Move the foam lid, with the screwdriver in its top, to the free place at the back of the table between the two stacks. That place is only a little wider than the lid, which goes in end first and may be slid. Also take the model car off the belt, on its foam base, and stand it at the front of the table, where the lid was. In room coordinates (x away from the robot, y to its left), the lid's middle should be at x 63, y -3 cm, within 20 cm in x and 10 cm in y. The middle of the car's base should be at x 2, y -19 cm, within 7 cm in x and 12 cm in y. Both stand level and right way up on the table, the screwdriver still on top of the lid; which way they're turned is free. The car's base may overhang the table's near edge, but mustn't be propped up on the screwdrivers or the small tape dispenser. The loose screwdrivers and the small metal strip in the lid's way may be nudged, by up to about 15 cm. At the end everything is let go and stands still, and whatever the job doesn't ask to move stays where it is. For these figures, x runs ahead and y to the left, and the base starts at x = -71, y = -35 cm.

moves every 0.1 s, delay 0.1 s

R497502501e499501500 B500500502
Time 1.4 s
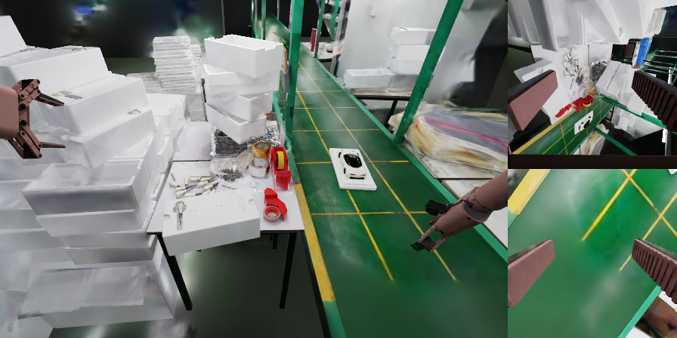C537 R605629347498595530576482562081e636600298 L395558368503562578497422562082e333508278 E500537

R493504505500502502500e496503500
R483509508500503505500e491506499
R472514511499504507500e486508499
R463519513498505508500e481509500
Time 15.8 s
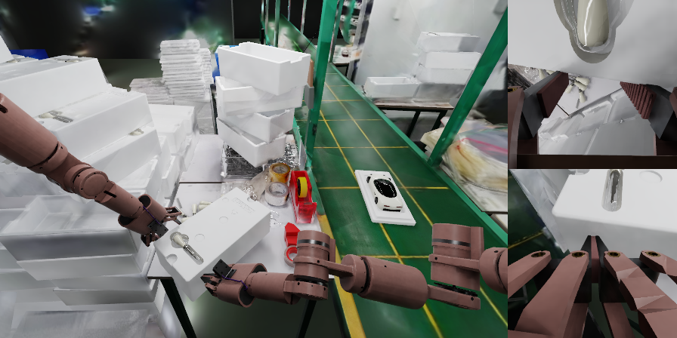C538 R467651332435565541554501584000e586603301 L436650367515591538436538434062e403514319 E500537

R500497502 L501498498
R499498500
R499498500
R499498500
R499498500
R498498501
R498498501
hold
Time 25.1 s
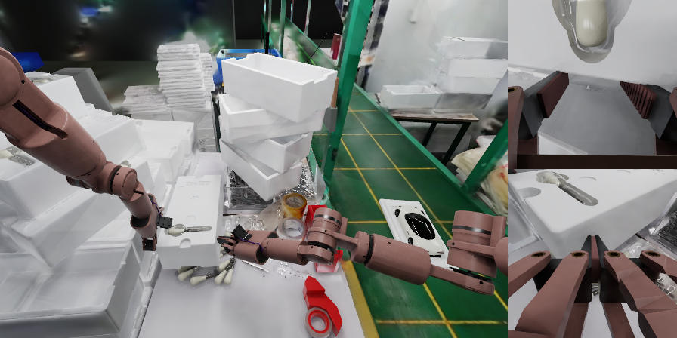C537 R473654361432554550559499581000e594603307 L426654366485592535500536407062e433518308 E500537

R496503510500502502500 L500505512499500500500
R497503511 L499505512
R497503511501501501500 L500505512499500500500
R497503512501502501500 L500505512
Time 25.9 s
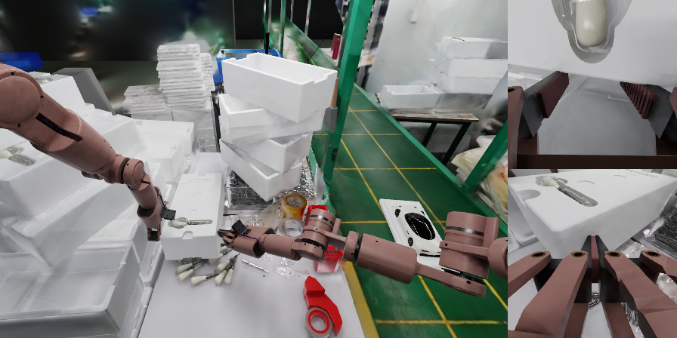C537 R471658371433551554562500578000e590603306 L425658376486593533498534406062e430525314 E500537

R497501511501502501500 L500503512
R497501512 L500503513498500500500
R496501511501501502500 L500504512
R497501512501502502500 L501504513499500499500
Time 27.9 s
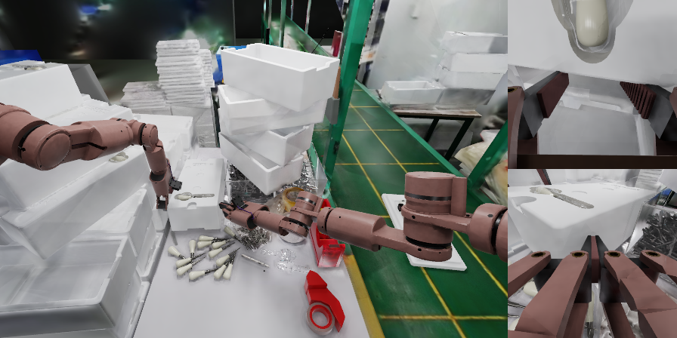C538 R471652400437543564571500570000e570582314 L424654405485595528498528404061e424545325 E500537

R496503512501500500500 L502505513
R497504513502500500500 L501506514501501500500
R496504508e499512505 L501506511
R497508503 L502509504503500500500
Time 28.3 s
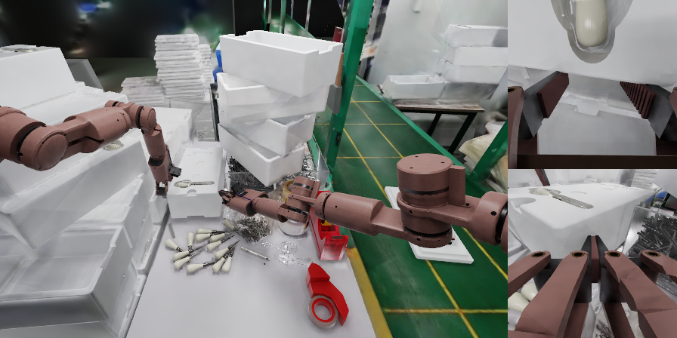C538 R469645404437541566572499570000e567577314 L422647409485594530499530405061e421547323 E500537

R498512501 L502511502505500500500
R498512499 L503510499504500499500
R498511497 L503510497503500499500
R501509496 L500506497
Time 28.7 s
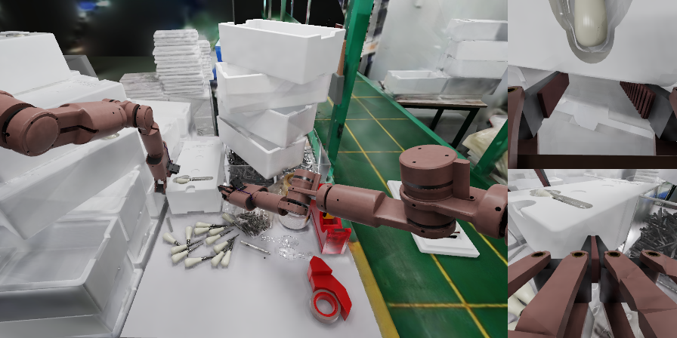C538 R471643402437541566572498569000e568575312 L424645408486592536497535407061e424541321 E500537

R503508497 L497504498501500500500
R506505499 L496503499
R507505498 L495502499
R509497499 L496492498501500500500
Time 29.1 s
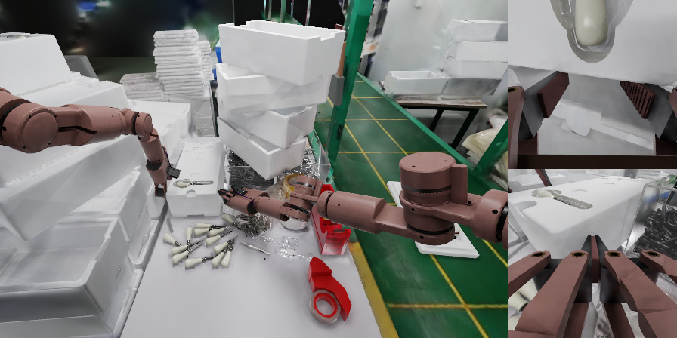C538 R471646401436540565571500570000e570578312 L424647407487592537497537407061e424539320 E500537

R512491500 L497484499
R515479500 L498468499
R518470501e556524514 L500456500
R516474507e537515510 L501472502
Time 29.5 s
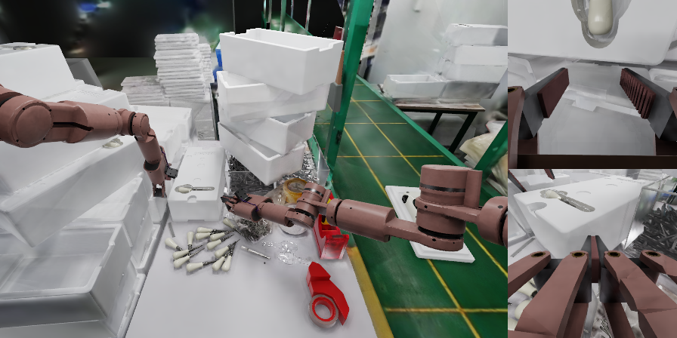C537 R477642397435542563570500572000e581580313 L425638405486592537498537407061e426531318 E500537

R507493504e511504506 L500492502
Re503502504
Re503501504
Re503501505
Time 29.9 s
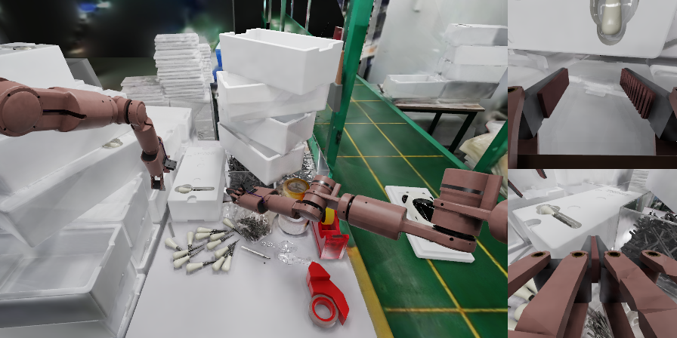C538 R476641402435540564570500571000e586587318 L421637409486591538498538408061e423530319 E500537

Re503501505
R511487484500501501540 L511487485500500500460
R522474468500501501540 L522474470500500500460
R531468472498505499540 L530467467499500497460
R537471478496510497522 L532467467498500495471
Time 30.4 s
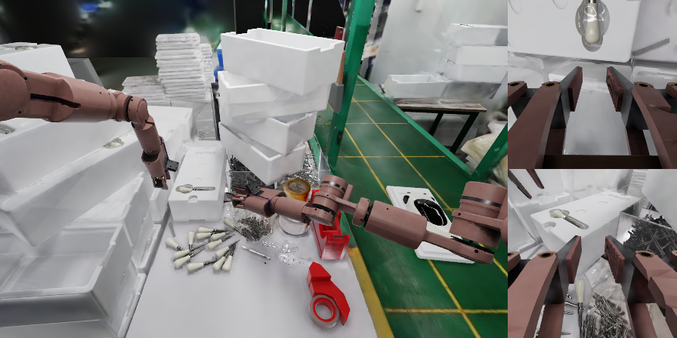C538 R482635393436542565572501570035e596593317 L427631400487592537499537407022e426521314 E500537

R535469479497511498509 L532468467497500495486
R535470478496511497500 L532468467497500495500
R535469478496511497500 L531468467498500494500
R534468479497511498500 L531468467498500494500
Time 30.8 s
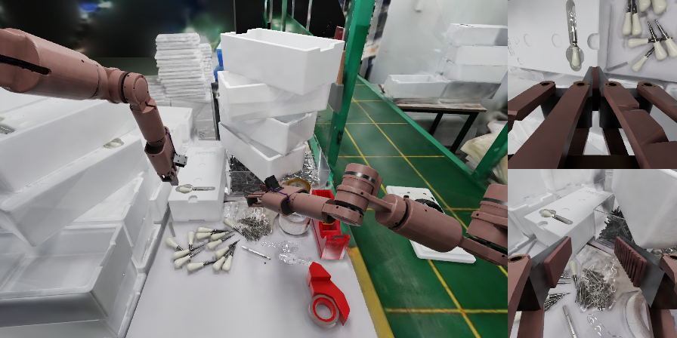C538 R499623384451550572583501556050e603593317 L441618385494594532502532405000e429508304 E500537

R533469478496511497500 L532468467497501495500
R533469478496511497500 L531468466497501495500
R533467478497511498500 L531469467497500494500
R533468479497511498500 L532469467497500494500
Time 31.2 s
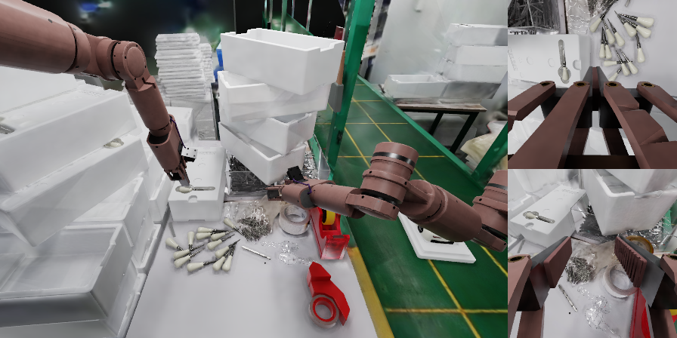C538 R516610375468556576592499539050e601587321 L455605369503596528504527404000e429498293 E500537

R533468479496511497500 L531469466497500495500
R533469478496511497500 L531469466497500495500
R516481488499505499500 L517482482
R501494498 L504495497
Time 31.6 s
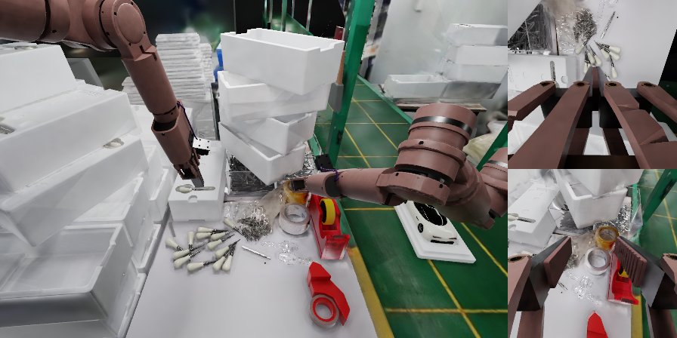C538 R530598366483562577597497524050e595578325 L468593355510597523506522403000e429492284 E500537

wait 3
B500496500
B500491499
B501486500
B501482500
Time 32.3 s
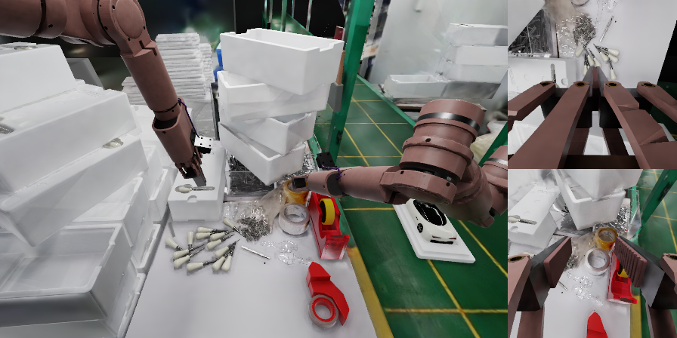C538 R531597366483561577597497524050e595577325 L469592355511597523506522403000e429491282 E500537

B501481500
B501481500
B501481500
B501481500
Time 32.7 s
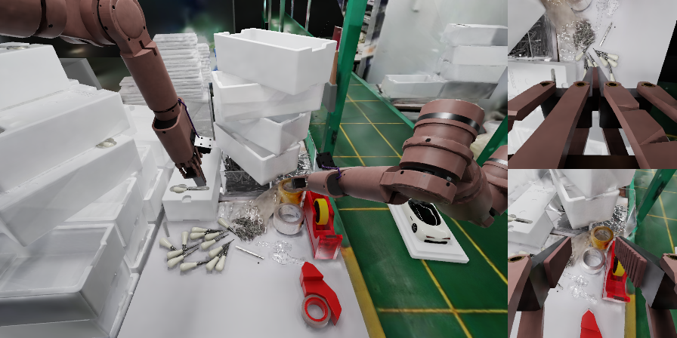C538 R531594367484561577597497523050e595574325 L469589356511597523505522403000e429488284 E500537

B501481500
B501481500
B501481500
B502481500
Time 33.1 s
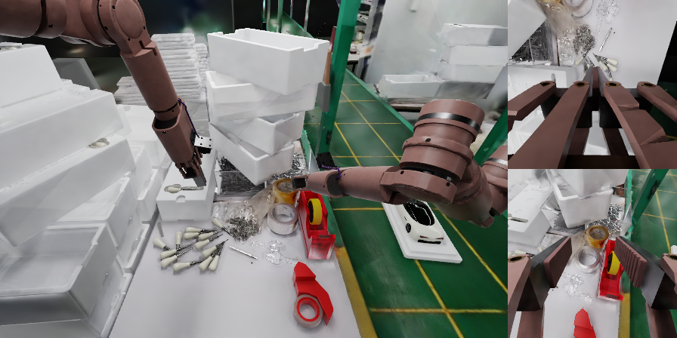C538 R529594367483561577597497524050e593574326 L468589356511597523505522403000e427488284 E500537

B502481500
B502481500
B501481500
B501481500
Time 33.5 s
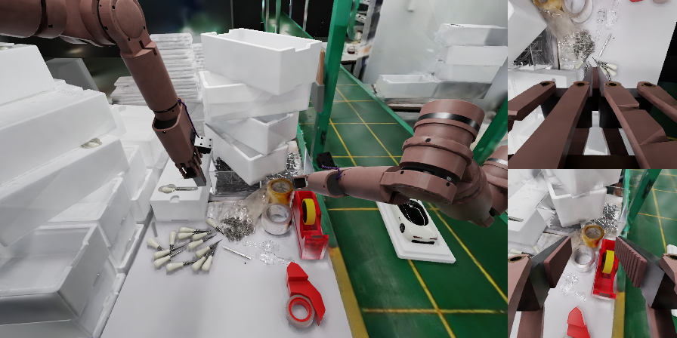C538 R532595364484561577597497523050e595576322 L470591353511597523505522403000e429489282 E500537

B501481500
B501481500
B501481500
B502481500
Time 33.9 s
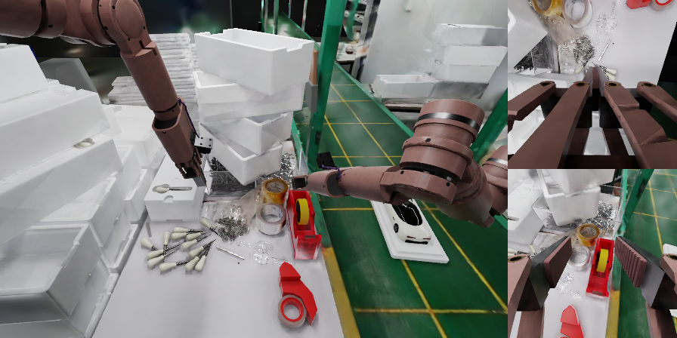C538 R531597364484561577597497523050e595577322 L469592354511597523505522403000e428491282 E500537

B502481500
B502481500
B501481500
B501481500
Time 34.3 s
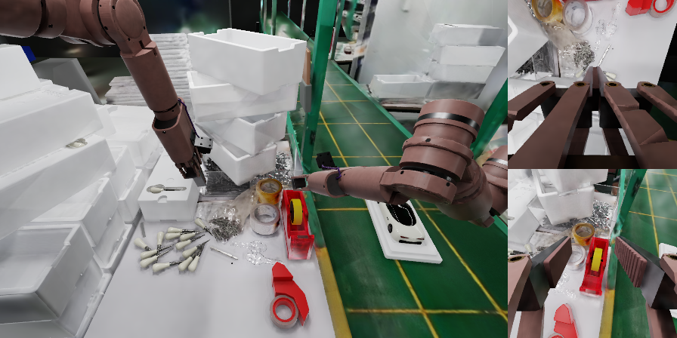C538 R534593365484561577597497523050e598574323 L472589354511597523505522403000e432487282 E500537

B501481500
B501481500
B501481500
B502481500
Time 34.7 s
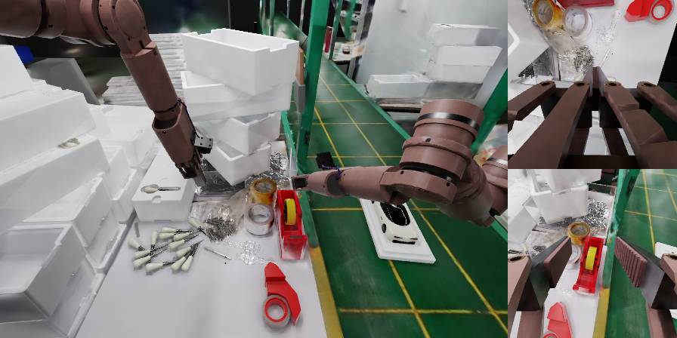C538 R531597367484561577597497523050e595577325 L469592356511597523505522403000e428491284 E500537

B502481500
B502481500
B501481500
B501481500
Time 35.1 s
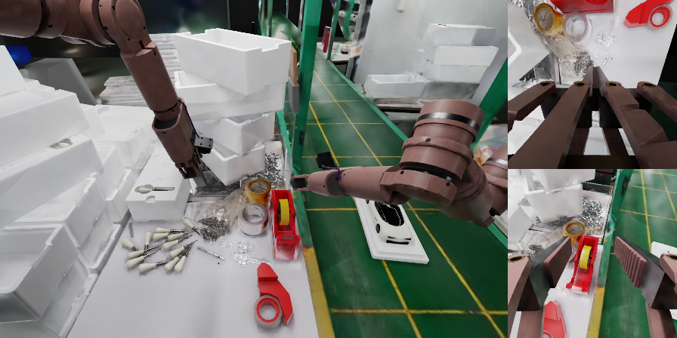C537 R529594370483561577597497523050e593575329 L467590359511597523505522403000e427488287 E500537

B501481500
B501481500
B501481500
B501481500
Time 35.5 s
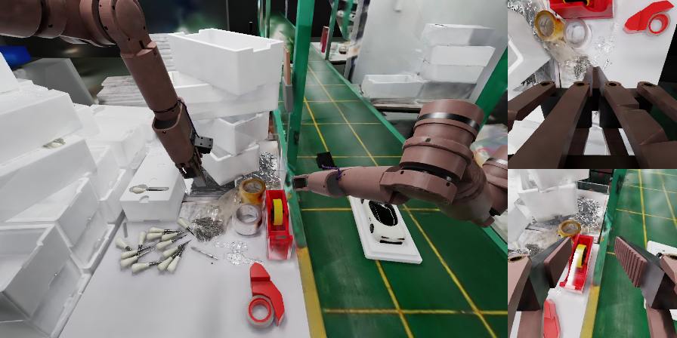C538 R532596364484561577597497523050e596577323 L470592354511597523505522403000e429490282 E500537

B502481500
B502481500
B502481500
B501486500
